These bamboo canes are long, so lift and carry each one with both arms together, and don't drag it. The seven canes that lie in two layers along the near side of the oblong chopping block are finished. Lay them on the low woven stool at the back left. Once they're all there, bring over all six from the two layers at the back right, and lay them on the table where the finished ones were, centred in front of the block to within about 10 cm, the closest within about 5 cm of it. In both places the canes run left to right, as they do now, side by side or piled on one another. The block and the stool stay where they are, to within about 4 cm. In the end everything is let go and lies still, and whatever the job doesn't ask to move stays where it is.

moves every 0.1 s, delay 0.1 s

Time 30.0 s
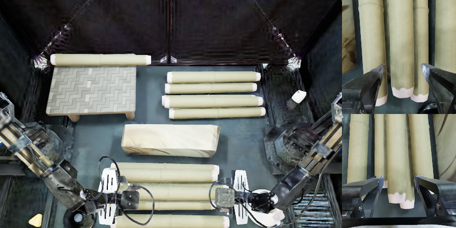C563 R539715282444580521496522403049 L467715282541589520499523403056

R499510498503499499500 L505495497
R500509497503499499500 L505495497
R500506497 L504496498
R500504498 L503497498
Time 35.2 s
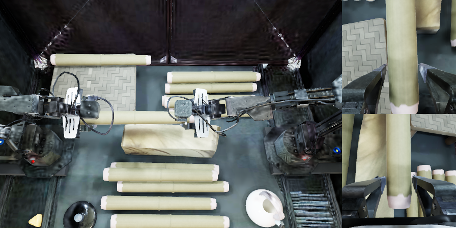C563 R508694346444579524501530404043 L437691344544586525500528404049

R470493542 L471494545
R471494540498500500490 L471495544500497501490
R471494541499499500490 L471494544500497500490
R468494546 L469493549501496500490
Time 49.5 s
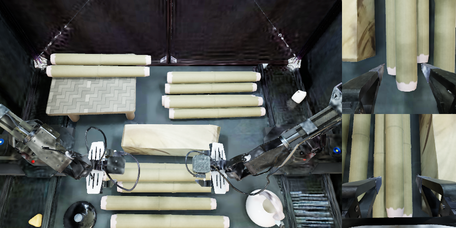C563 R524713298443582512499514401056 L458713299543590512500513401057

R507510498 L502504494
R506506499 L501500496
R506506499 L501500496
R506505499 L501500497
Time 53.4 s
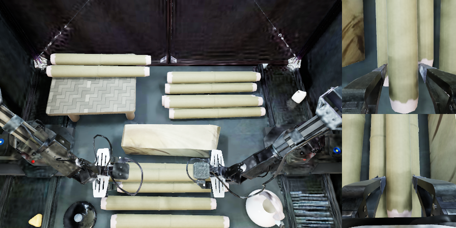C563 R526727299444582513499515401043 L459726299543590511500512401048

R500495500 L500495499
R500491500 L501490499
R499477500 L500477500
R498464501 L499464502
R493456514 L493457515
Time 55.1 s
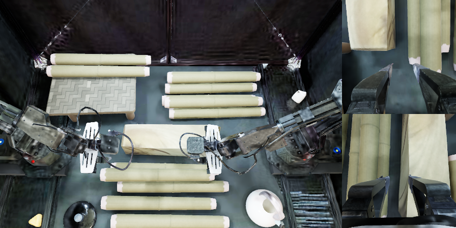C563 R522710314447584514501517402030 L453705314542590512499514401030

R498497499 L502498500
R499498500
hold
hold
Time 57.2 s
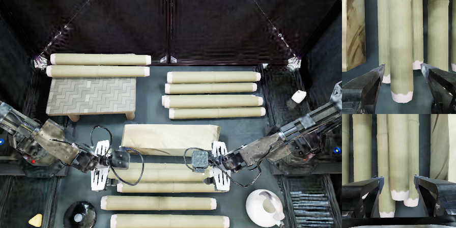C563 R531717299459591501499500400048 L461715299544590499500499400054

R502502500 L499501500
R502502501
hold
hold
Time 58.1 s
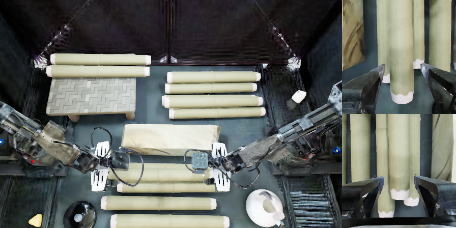C563 R532721299460592501500501400048 L460719299543590499500499400054

R499521500 L501521500
R499517501 L501517501
R499512501 L501512501
R500510501 L501509500
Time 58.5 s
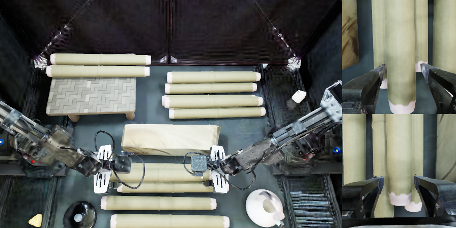C563 R532727299460592501500501400048 L460725299542591499500499400054

R499505501 L500505501
R499502501 L501502501
hold
hold
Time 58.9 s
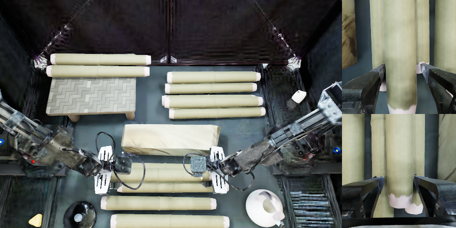C563 R532729299460592501500501400048 L460727299542591499500499400054

hold
R500500501500501501481 L500500501499499500475
R500501501500501500481 L500500501500499500475
R500500500500500500488 L500500500500500500484
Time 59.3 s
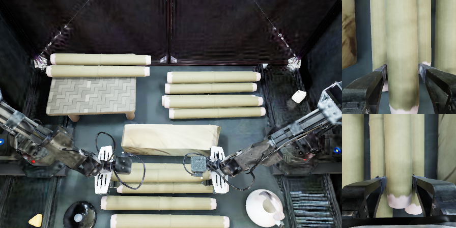C563 R532729299459591501499501400042 L460727299542591499500499400046

R499499500500500500488 L501499500500500500484
R499499500500500500488 L500499500500500500484
hold
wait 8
R500496500 L501495500
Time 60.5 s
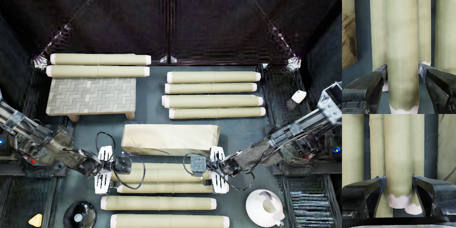C563 R532729299460592501499501400042 L460727299542591499500499400046

R500492500 L501491500
R500480500 L501479500
R500469501 L501469501
R494462509 L496462509
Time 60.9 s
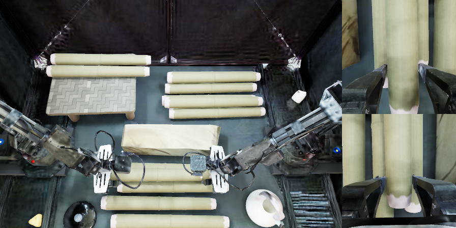C563 R531725299460592501499501400042 L460723299541591500500500400046

R488459517 L490460517
R479460532 L480460532
R472460543500500502490 L473460542
R465464553 L466465553
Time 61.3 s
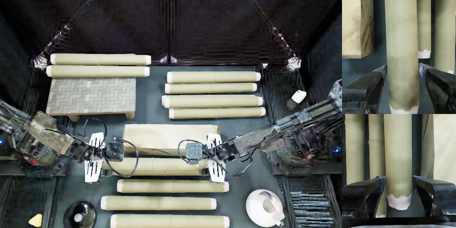C563 R524711309460592501499501400042 L453708309541591500500500400046

R461466557 L462469558500499498490
R460472557501500502490 L461476557
R462475554 L462480554501498500490
R465479549501499502490 L466484549
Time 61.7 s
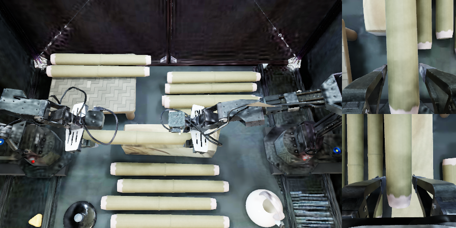C563 R511701329459591502499502400042 L439698329543590501499501400046

R467481545 L468486546
R468482543501499503490 L470487545500497500490
R469482544501499503490 L471487545500497500490
R467482547501500503490 L468487549501497500490
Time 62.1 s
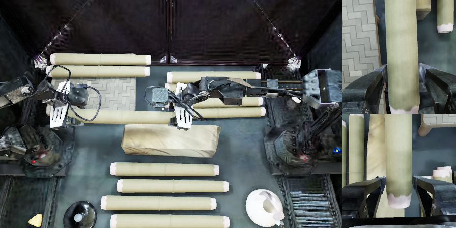C563 R499696345457590502501503400042 L427694344543590503499504400046

R465483551501500503490 L465487553501497500490
R461485558502499503490 L461491560501496500490
R459487563502499504490 L458493565501496500490
R459495561502499504490 L458503563501496500490
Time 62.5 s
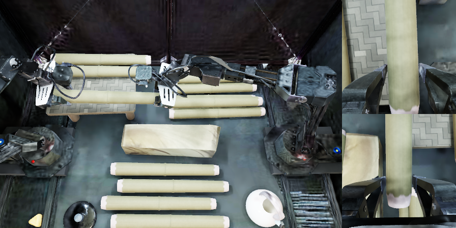C563 R487694361456590503501504400042 L415691360542591505499506400046

R461501558502500505490 L460510560501496500490
R470512545502500504490 L468522548501496500490
R477519535502500504490 L475530538501496500490
R488521521502500503490 L485533523501497500490
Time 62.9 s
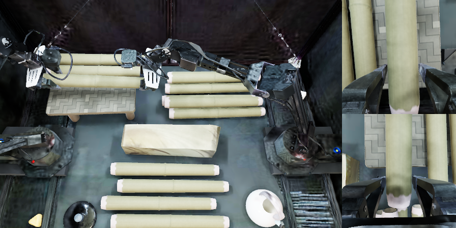C563 R473701380453588504502505400042 L402697379541591507499508400046

R494522509 L491534512500496500490
R498515502 L494529505500496500490
R499510500 L495524502499497500490
R500504500 L495517502499497500490
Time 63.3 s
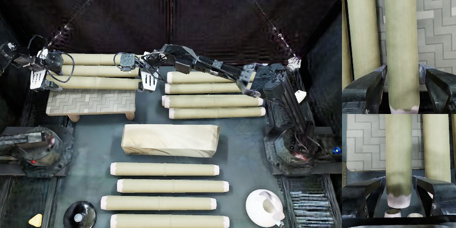C563 R472711382453588504502506400042 L400706382541591508499509400046

R499500500 L495513502499496500490
R499496500 L496508502499496500490
R500495500 L496506502499496500490
R500495500 L496504502499497500490
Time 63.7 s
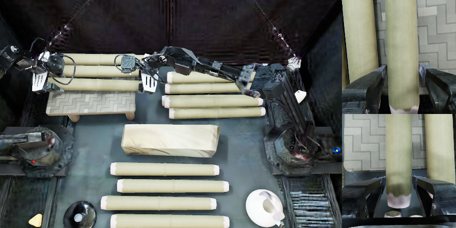C563 R472712382452588504502506400042 L400709382541591508499509400046

R500495500 L496504501499497500490
R500495501 L496503501499497500490
R500495501 L496503501499497500490
R501495500 L496503501499497500490
R500496501 L497502501
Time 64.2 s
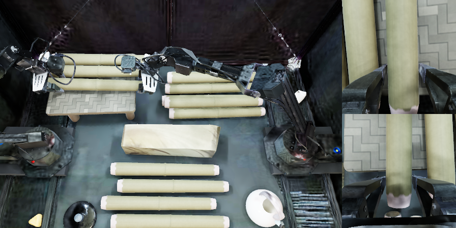C563 R471712382452588504501506400042 L400709382541591508500508400046

R501496500 L497501501
R501496501 L497500501
R500496500 L498500500
R500496500 L498501500
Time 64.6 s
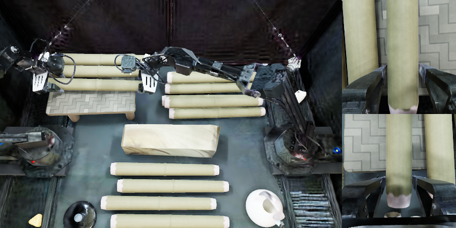C563 R471712382451587504501506400042 L400709382541591508502508400046

R500496499 L498500500
R500496500 L498500500
R500496500
R501497500
R501497500
R501497500
R500497500
R500497500
R500496500
R500497500
R500498502 L498503500
R501502504 L498505498
R501501503500500500514 L498505498500500500514
R500501503500500500506 L498502498501500500509
R500494502 L500495497500501500506
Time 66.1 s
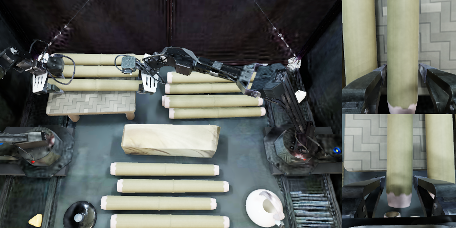C563 R472712382452588504503507400050 L398711382540591509506508400055

R500488502 L506488496500504500500
R501471500 L510472494501504499500
R501455498 L513457494502505499500
R511446486501502503500 L526451483504506499500
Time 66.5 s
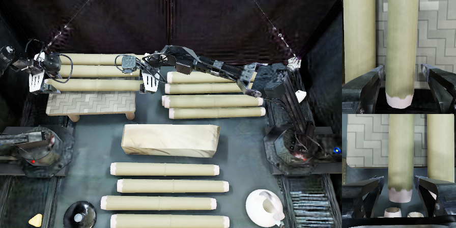C563 R473707381454589504504506400048 L397704381540591509508506401055

R522447475503502502500 L538451474505506499500
R533456460505501501500 L551457462507507499500
R540468449506501499500 L558463455508508499500
R539482445506501499500 L558475450509509499500
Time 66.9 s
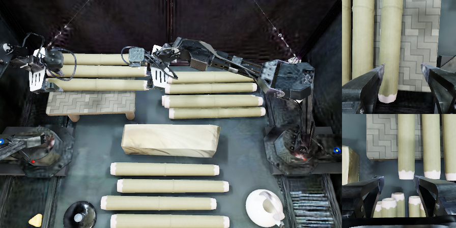C563 R483692374453588509502511401048 L409691372540591514510511401055

R536492445506501499500 L553486447509509500500
R531502450505501499500 L544496448507509500500
R526507452504501499500 L539501450507509500500
R522510454504501499500 L533506452506508500500
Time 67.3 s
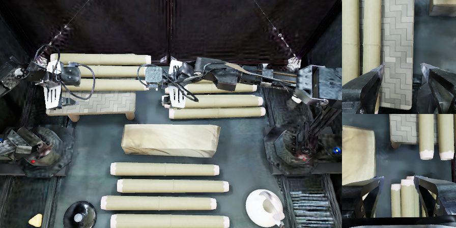C563 R498687354455588517501519402048 L427687354541589520509518402055

R520514454504500499500 L531508452506509500500
R520516451504500499500 L530510450507509500500
R521519449504500498500 L530512448507508501500
R523523440504500498500 L532518439508509502500
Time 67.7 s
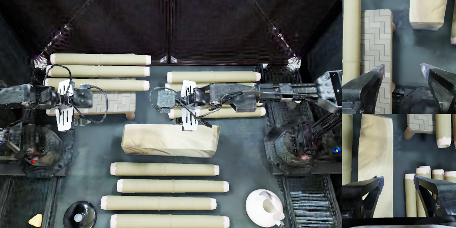C563 R507691338456587522500524403048 L438690338542588523508521403055

R526528433505500498500 L534522432508508502500
R527533427505500498500 L535524425508509501500
R527535425505499497500 L535523423507508499500
R527537426505499497500 L534524422506508499500
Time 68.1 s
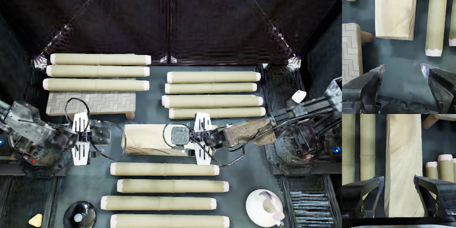C563 R517698314456586526499529404048 L450700315540588527506527404055

R527540427505500497500 L533525420505507499500
R527543427506500497500 L531526420505507499500
R527544428506500497500 L530526419504507498500
R526544428506500497500 L529527418504506498500
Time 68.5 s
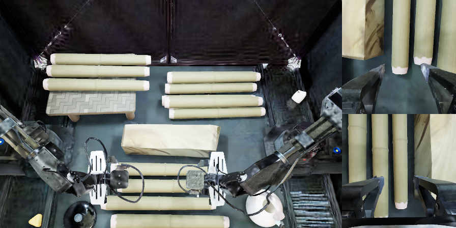C563 R528710289458585531499533406048 L462711291539586531504532405055

R524541426505500498500 L528527417503506498500
R522537430504500499500 L524525422503506499500
R521535436503500499500 L521521427502506499500
R515528454 L513513444501505499500
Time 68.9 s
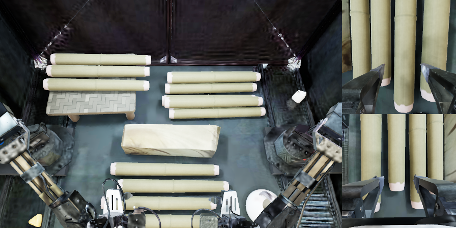C563 R536720268459585534500537407048 L473722271540585534503535407055

R511523468 L507507458500504498500
R504516484 L501499472500504498500
R501511492 L497494481500505499500
R500508495 L494491484499505499500
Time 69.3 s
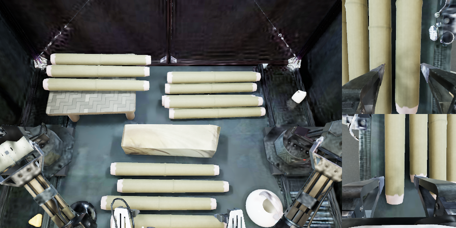C563 R540725259459585534500538407048 L477727261540585535503537407055

R500507496 L494490486499505498500
R500508496 L494490486499505498500
R500508496 L494490486500505499500
R500505497 L495490488499504499500
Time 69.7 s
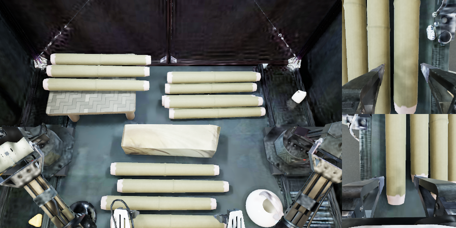C563 R540726259460585535500538408048 L476727260540585534502537407055

R500503498 L498491493499503499500
L500493497
L501495499
L501497499
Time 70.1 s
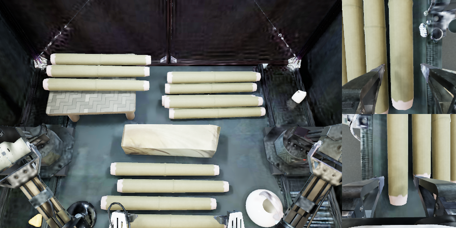C563 R540727258460584535499538408048 L476725258542585533500536407055

hold
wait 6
R500504501 L500505502
R501510504 L500510503
R501518508 L499518507
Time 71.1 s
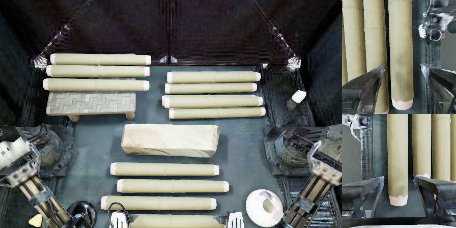C563 R539727258459584535499538407048 L476725257542585532499536407055

R502525512 L498526512
R501524512 L498528513
R501519512 L498527514
R500515512 L498523515503498501500
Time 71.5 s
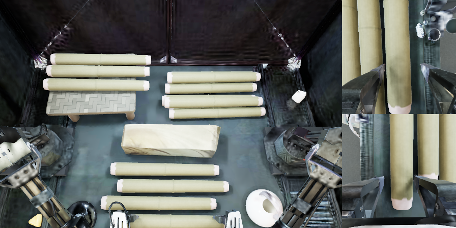C563 R540734259458584534500538407048 L476730258544585530498534406055

R500513511 L498521514502498501500
R500512509 L498517512503498502500
R501512508 L498515511503498502500
R501511508 L498514511503498502500
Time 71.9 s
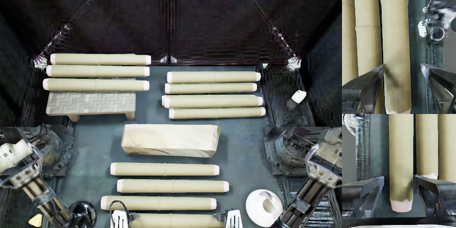C563 R540734260458583535499538408048 L476732259545584530499534406055

R501511507 L498513510502498502500
R501511507 L497513509502498502500
R500510506 L497513509502498502500
R501510505 L497512508502498503500
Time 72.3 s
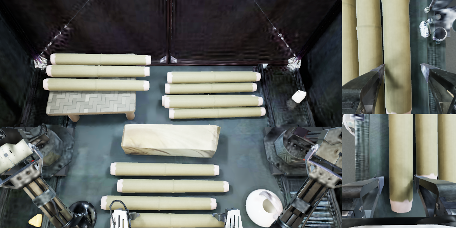C563 R540735261458583535499539408048 L476732260545584531499535406055

R501510505 L497510505501499502500
R501509504 L496508502
R501508503 L496506499
R501507503 L496504496
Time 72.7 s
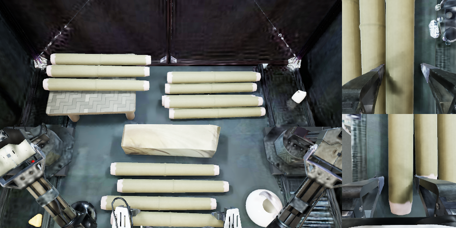C563 R539736262459584536498539408049 L477734263543584533501536407056

R502506502 L496504495
R502505502 L496503495
R502505502 L496502495
R502505502 L496502495
R502504501 L497502495
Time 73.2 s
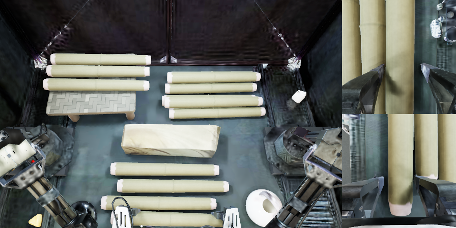C563 R539736262459584536499539408048 L477734263543584533501537407056

R502503500 L496503496
R502502500 L496503496
R502502500 L496502495
R502503501 L496502495
R501501500 L497502495
R502501500 L496502495
R502501500 L496503496
L496502495
L496502495
L497502495
R501501501501501500500 L496498497499502501500
R501501503500502500500 L496494499499503501500
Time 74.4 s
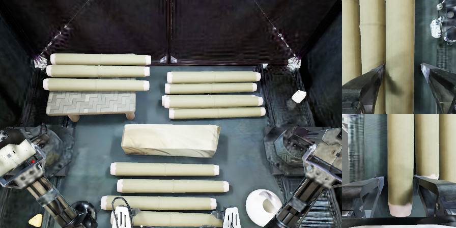C563 R539737263459584536499539408048 L477734263543584533500537407056

R501500502 L496495498499503501500
R500499502 L497494498
L497497498
L498499500
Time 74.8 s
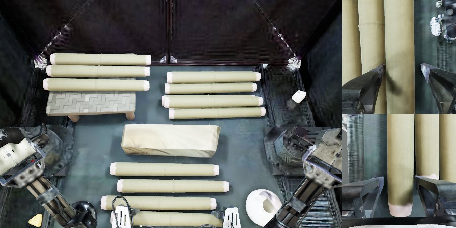C563 R540737263460584536498539408048 L476734263543584532498537407056

R500499502 L498501500
R500499502 L498503502
R500499502 L498503501
R500500502 L498502500
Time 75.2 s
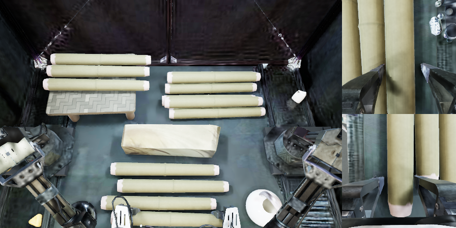C563 R540737263460584536498538408048 L476734263544584531498536407056

L498502500
L498503500
L498502500
L498502500
L498503500
L498503500
L498502500
L498502500
L498502500
L498502500
L498503500
L498502500
R500500500500500500482 L498503500500500500474
R500500500501500500482 L498503500500500500474
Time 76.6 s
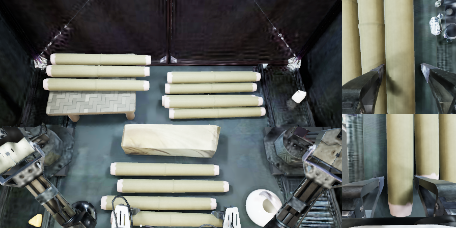C563 R540737263460584537497539408043 L476734264544584532498537407047

R499499499500500500488 L497504498500500501483
R499499499500500500488 L497504498500500501483
R499499498500500500488 L497504498500500501483
R499495498 L497500498
R500491499 L497495498
R499478500 L497482498
R499465500 L497468499
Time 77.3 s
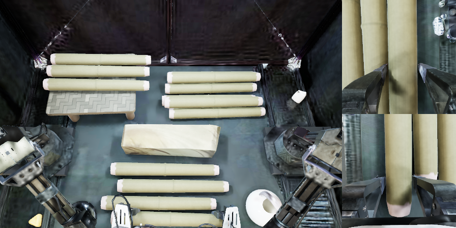C563 R540736264461584537497540408043 L476734265543584533498537407047

R495453508 L493456507
R492449516 L490449514
R487452530 L485451529
R484456542 L481455541
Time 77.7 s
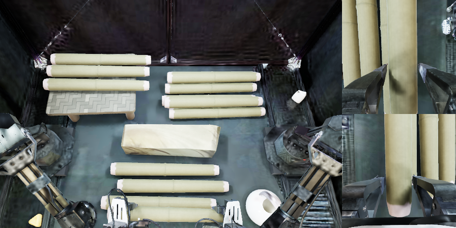C563 R537722269461585537497539408043 L474720270543585532498536407047

R479460556 L477459554
R477463564 L474462562
R475468569 L472466568
R475471571 L472470571
